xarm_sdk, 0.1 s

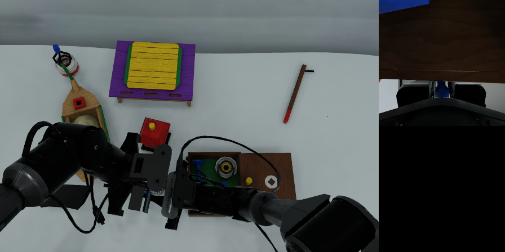R 284 116 66, 10 94 -33, -99 10 0, 17. L 284 113 159, -3 -31 -95, 99 -12 1, 10. Camera 163 18 791, 36 2 -93, 6 -100 0
right.set_servo_cartesian([283.8, 116.2, 65.6, -179.2, 70.7, -95.3])
right.set_gripper_position(147)
left.set_servo_cartesian([283.9, 113.3, 158.6, 179.7, 17.9, 83.2])
left.set_gripper_position(82)

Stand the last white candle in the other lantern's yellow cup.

right.set_servo_cartesian([282.6, 115.1, 63.6, -181.4, 70.0, -97.6])
right.set_gripper_position(0)
left.set_servo_cartesian([283.3, 113.6, 159.0, 179.9, 18.0, 83.5])
left.set_gripper_position(0)
